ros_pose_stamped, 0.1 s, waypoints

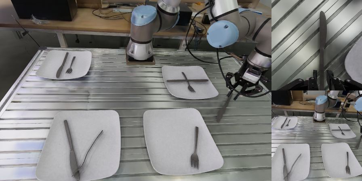R 338 376 40, 0 0 -100, -69 -73 0, 23. Camera 748 -104 483, -70 10 -71, 6 100 7
pose: {position: {x: 0.3375, y: 0.3761, z: 0.0403}, orientation: {x: -0.929, y: 0.370, z: 0.000, w: 0.000}}
gripper: {position: 0.0226}

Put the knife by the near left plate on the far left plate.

pose: {position: {x: 0.3440, y: 0.3674, z: 0.0158}, orientation: {x: -0.932, y: 0.363, z: 0.000, w: 0.000}}
gripper: {position: 0.0223}
